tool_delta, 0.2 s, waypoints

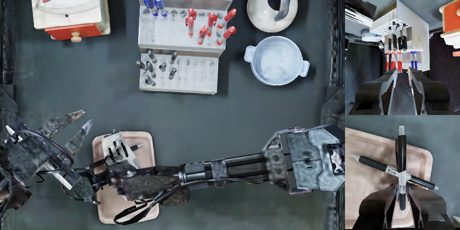R -121 826 -77, -28 94 18, -29 -26 92, 8. L -161 634 6, 64 39 67, -72 -2 70, 15. Camera 852, 1 100 2, 100 -1 0

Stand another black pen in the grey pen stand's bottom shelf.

R500500500500500500492 L500500500500500500499
